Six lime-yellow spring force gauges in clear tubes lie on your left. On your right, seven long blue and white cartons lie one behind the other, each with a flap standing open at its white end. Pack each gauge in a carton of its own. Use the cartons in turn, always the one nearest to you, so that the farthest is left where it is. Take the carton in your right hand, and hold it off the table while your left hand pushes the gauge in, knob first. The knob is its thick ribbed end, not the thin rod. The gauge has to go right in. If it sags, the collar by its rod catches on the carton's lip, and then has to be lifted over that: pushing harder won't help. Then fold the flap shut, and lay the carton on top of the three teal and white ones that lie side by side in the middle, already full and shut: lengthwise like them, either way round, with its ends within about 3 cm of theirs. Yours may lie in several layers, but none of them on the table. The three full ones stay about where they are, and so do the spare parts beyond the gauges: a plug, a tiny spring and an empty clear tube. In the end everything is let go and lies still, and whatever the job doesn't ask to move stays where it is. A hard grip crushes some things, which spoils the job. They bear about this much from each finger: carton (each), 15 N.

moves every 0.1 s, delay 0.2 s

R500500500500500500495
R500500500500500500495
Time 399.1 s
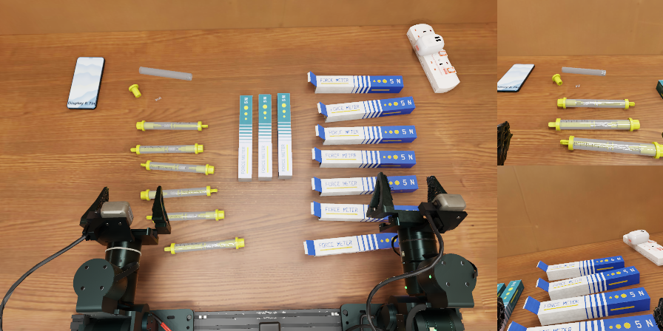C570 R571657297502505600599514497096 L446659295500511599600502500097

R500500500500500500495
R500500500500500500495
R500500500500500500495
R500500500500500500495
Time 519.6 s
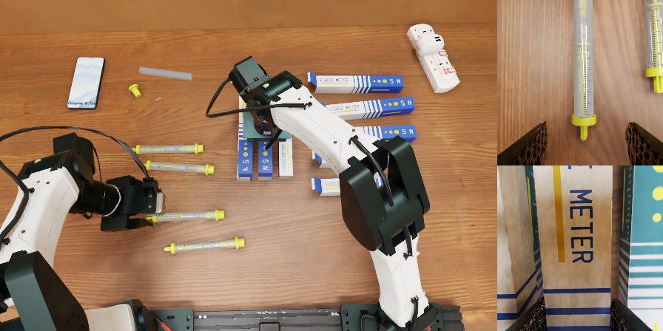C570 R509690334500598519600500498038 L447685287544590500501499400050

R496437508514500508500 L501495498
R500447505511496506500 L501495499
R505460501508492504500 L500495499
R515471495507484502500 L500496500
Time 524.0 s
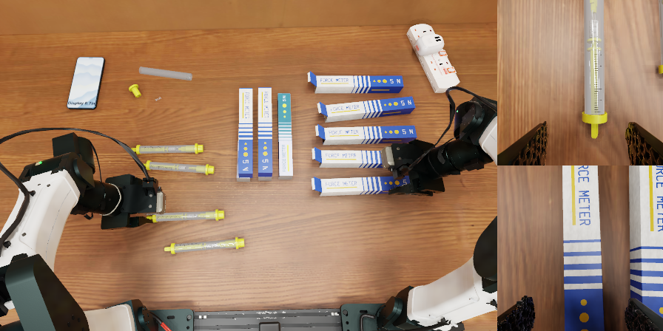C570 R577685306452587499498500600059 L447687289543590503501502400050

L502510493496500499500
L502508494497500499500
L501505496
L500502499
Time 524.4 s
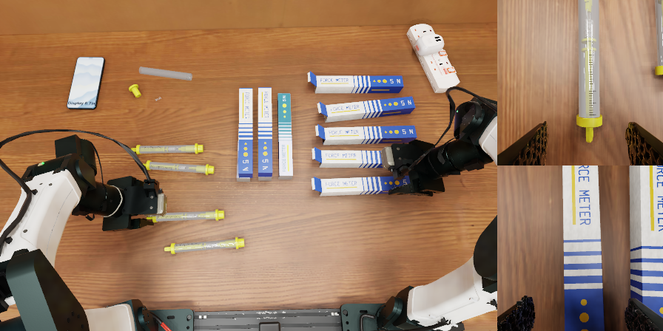C570 R578685306452587499498500600059 L448689287544590500501500400050

hold
hold
hold
hold
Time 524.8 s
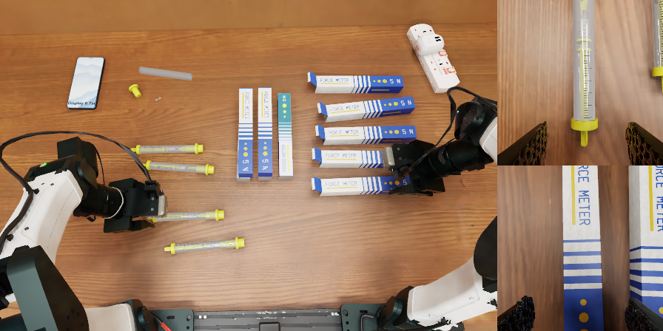C570 R577685307451587499498500600059 L448690287544590499501499400050

R501503500 L500503500
R501506500 L500506500
R501507499 L500507499
R500507499 L500507499
R500507499 L500507500
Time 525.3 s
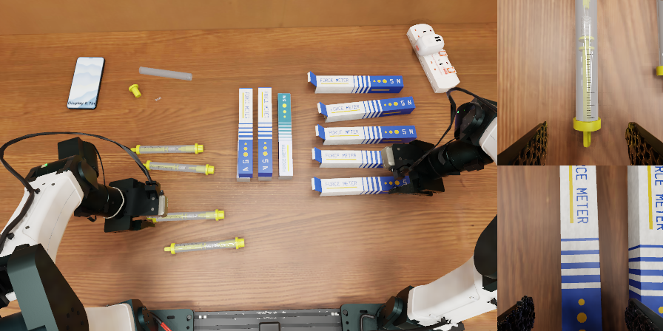C570 R578686307451587500498499600059 L448691287544590500501499400050

R500507499 L500506499
R500507499 L500507499
R500508499 L500507499
R501507499 L500507499
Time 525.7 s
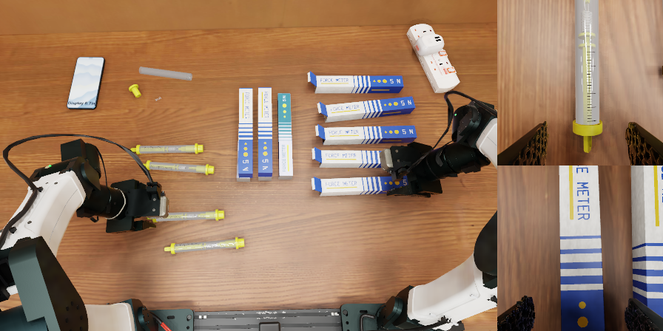C570 R578689307451587500498499600059 L447694287544590500501500400050

R501507499 L500507499
R501507500 L500507499
R500506499 L500506499
R500507499 L500506499
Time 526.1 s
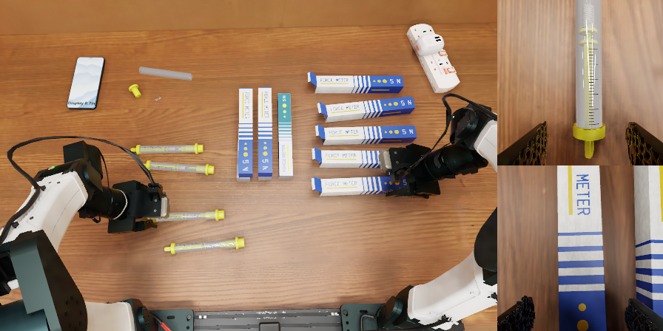C570 R578691307451587500498499600059 L447696287544590500501499400050

R500508499 L500507499
R500507499 L500507498
R500507499 L501507498
R500508500 L500507499
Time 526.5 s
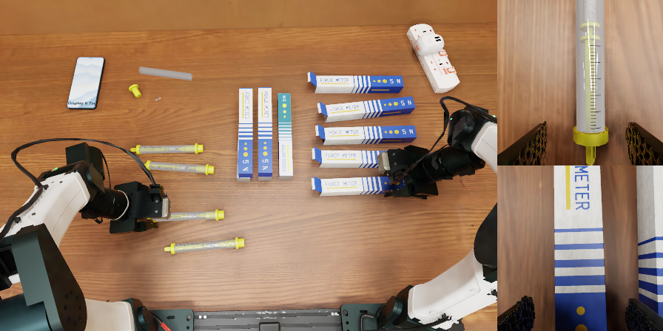C570 R578693307451587500498499600059 L447698287544590500501499400050

R500507499 L500506499
R500507498 L500504499
R500507499
R500507499
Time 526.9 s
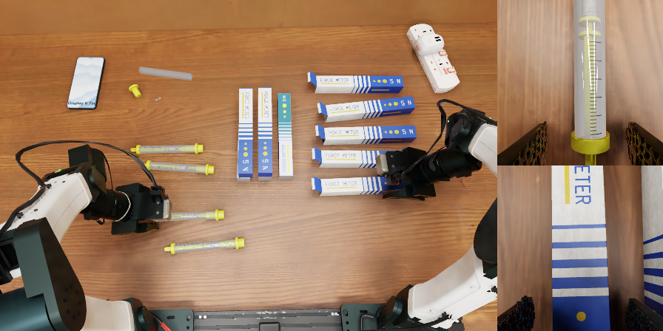C570 R578696307451587500498499600059 L447700287544590500501499400050

R500507499499499500495 L500500499500499500485
R500508499499499500495 L500500499500499500485
R500507500500499499495 L500500499500499500493
R500504499500500499495 L500499501500500500493
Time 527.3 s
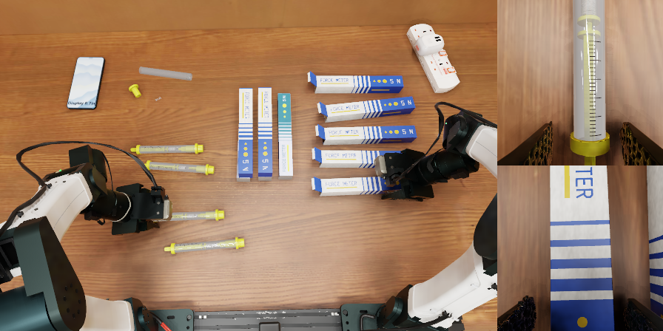C570 R578698307450587499498500600055 L448700287544590499501499400036

R500501499500500499495 L500499501500500500493
R500500499500500499495
R500500500500500499495
R500500500500500499495
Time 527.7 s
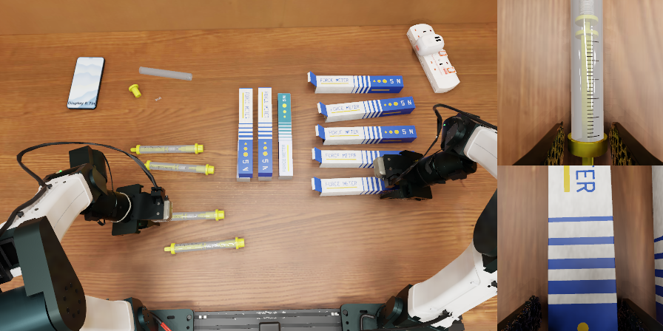C570 R578699307451587499498499600049 L448701287544590499501499400029

R500500500500500499495
R500499500500500500495
R500499500500500500495
R500499500500500499495
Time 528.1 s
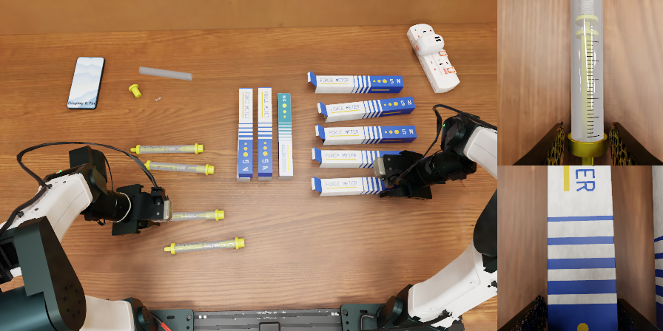C570 R578699307451587499498499600042 L448701287544590499501499400029

R500499500500500499495
hold
hold
hold
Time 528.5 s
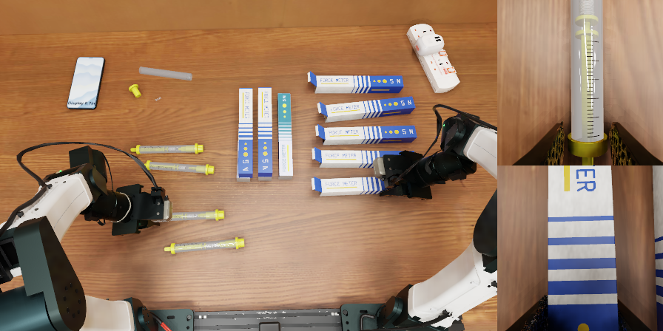C570 R578699307451587499498499600036 L448701287544590499501499400029

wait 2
R501499500500500500495 L499499501501500500471
R501499501500500500495 L499499501501500500471
L500499501500500500481
L500500501500500500480
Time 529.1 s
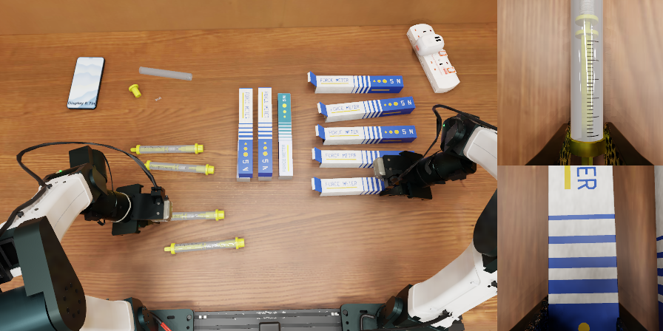C570 R578699306451587499498500600032 L448701287544590500501499400021

L500500501501500500480
hold
hold
hold
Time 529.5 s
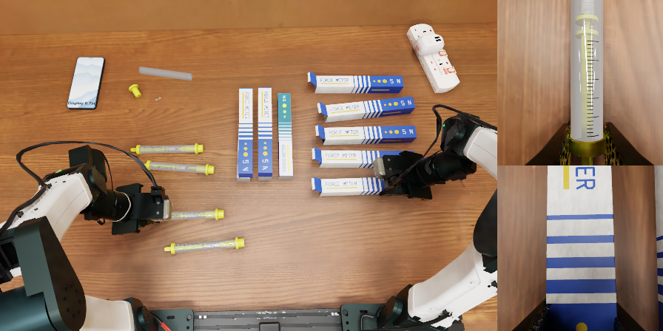C570 R578699306451587499498500600032 L447700287544590500501499400021

hold
hold
hold
R500499502
R501499502
R501499502
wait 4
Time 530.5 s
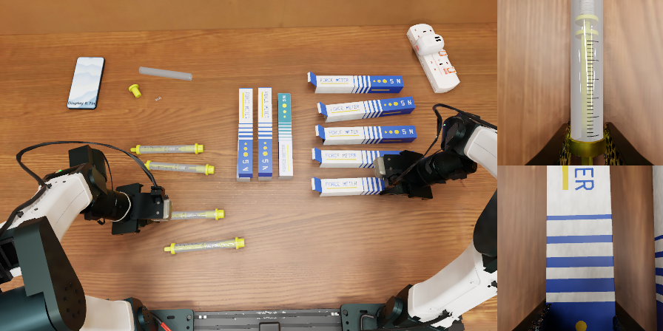C570 R578699307451587499498500600032 L448701287544590500501499400021

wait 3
R500494500500500500495 L500493500
R500488500500500500495 L500487500
R500473501501500500495 L500472502
R500459502502500499508 L500459506503501501490
R498448504504502498500 L501448519509503503490
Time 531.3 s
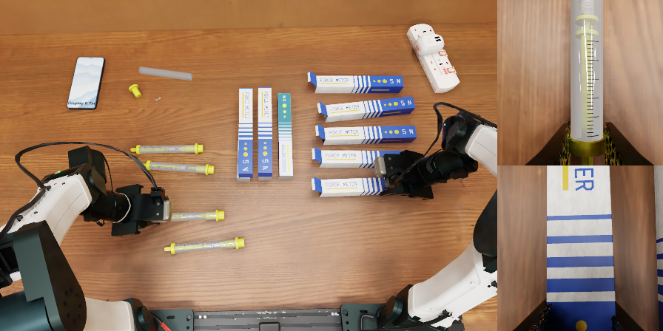C570 R578697305450586496498504600032 L448698285545589497501497400021

R495445504505505498500 L504444526513505505490
R486445499504507499500 L510443530514506505490
R479446497503508500500 L515443532513506505490
R472452496502509501500 L516443534513506504490
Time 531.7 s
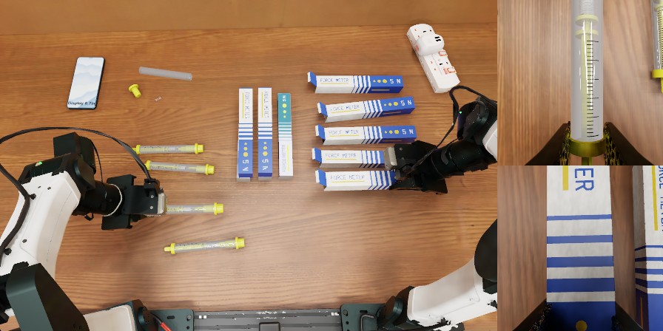C570 R576677304451587499501501600032 L450679291542591506496509400021

R470457496502511502500 L517443535512505504490
R470472495501511502500 L516448531512504504490
R472483495500511503500 L514453528511503504490
R475493494499510503500 L511462523508503504490
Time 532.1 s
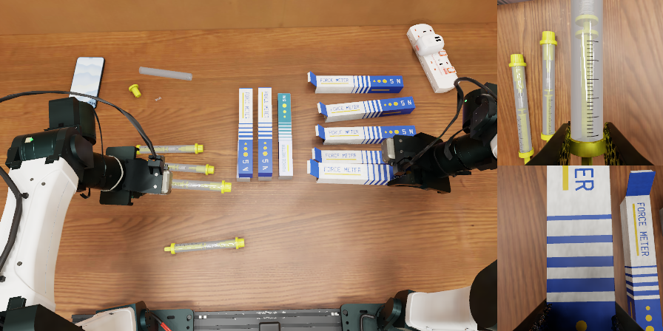C570 R569665302453588506509498600032 L455662302540590516489522403021

R473500490497510504500 L511468523509503504490
R469503487497510504500 L512474524510504505490
R467502486497511504500 L513488520507503505490
R469501486497511504500 L512496518505502505490
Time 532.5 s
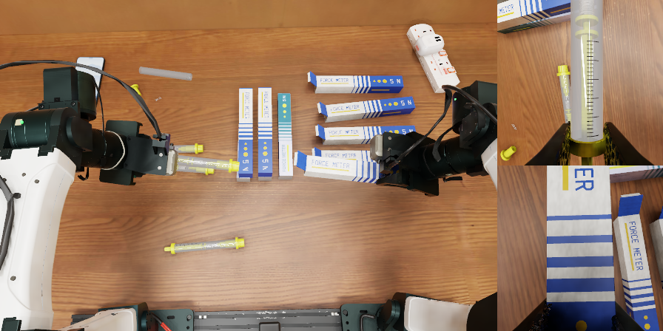C570 R562663301454588510515497599032 L459653307539589523485531406021

R476502488496510504500 L508501513502500504490
R481504489495509504500 L508505511499499504490
R484505490496508503500 L509506509498498504490
R485505491497506503500 L510507509497498504490
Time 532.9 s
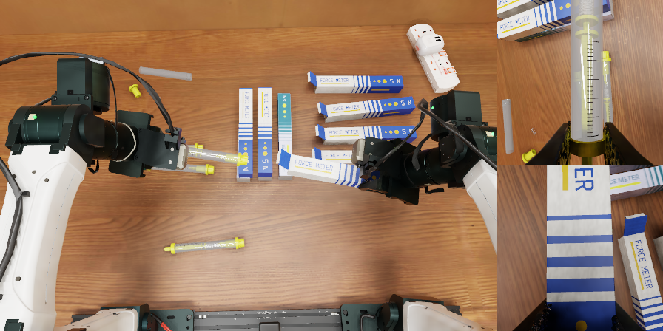C570 R555663298453587514524497597032 L463653310538589525482534408021

R487504491497506503500 L508506508498498504490
R490505492497505502500 L506504508499498504490
R491505492497504502500 L506504508499498504490
R491505493498504501500 L506505508498499504490
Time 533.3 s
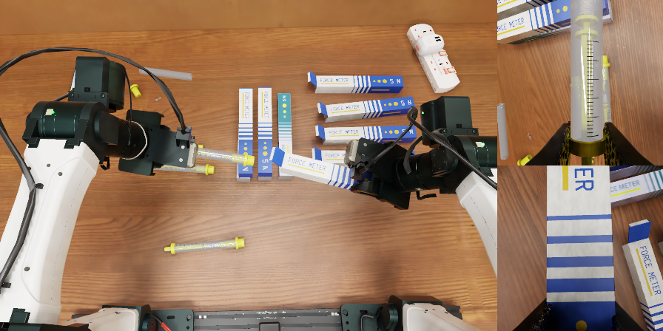C570 R552662297453587516528498596032 L465654311536590524482532407021

R491505493498504501500 L507506508498499504490
R494506493498503501500 L505503508499499503490
R496506494498502501500 L503499508
R497506495 L502498508
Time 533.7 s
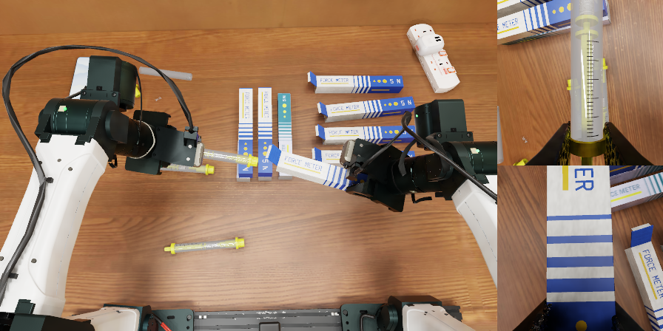C570 R550662297453586517532499595032 L467656311535591521482528406021

R497506495 L502498508
R497506495 L502498508
R497506495 L502498508
R498504496 L501498506
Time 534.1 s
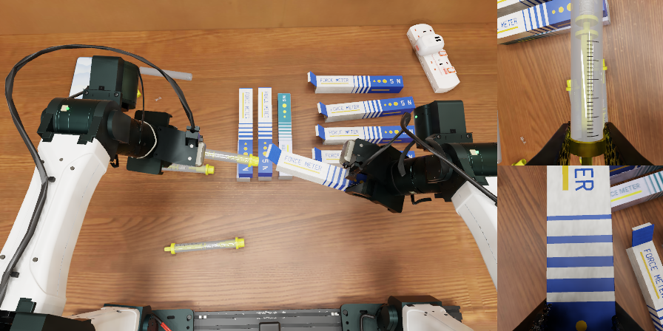C570 R550663296453587517532499595032 L467657311534592521482528406021

R498502498 L500498504
L500498502
hold
hold
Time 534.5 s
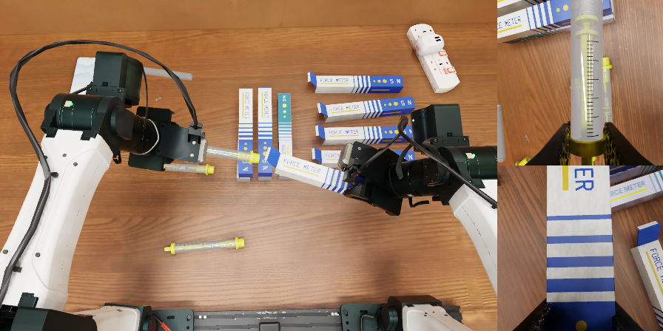C570 R549664295453587516532500595032 L467656313533592522482529406021

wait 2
L503500499
L506501498499500501490
L508501497
L507501497499499502490
L506502498499498502490
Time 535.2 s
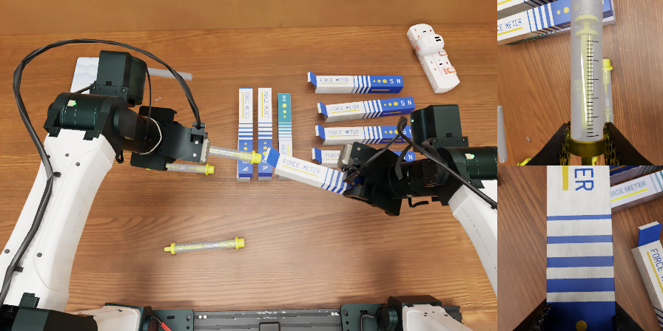C570 R549664295453587516532500595032 L469656312532592521481528406021

L504501498
L504501498
L505501498499498501490
L506501497
